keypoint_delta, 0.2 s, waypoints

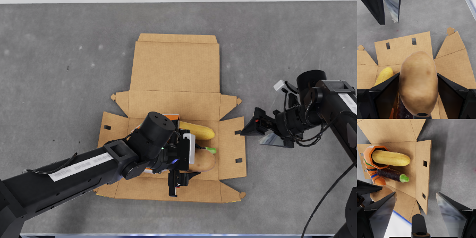R 175 758 338, -64 77 2, 77 64 -5, 65. L 36 769 283, 70 69 17, -5 28 -96, 56. Camera 848, -1 89 46, 100 1 0

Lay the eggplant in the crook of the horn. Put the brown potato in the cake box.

R500500500497497500504503500 L501517501503489540499512463
